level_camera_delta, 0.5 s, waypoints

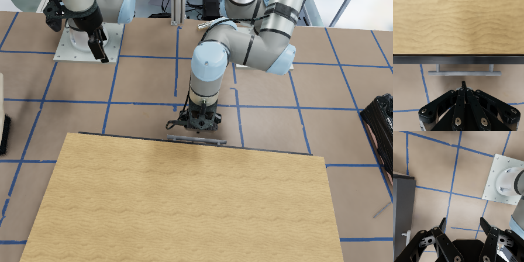R -246 587 610, 10 99 9, -20 -6 98, 87. L 56 711 411, 0 100 0, -100 0 7, 0. Camera 795, 6 87 49, 100 -7 0

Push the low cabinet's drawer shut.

R500500500500500500501 L500460515500499500540
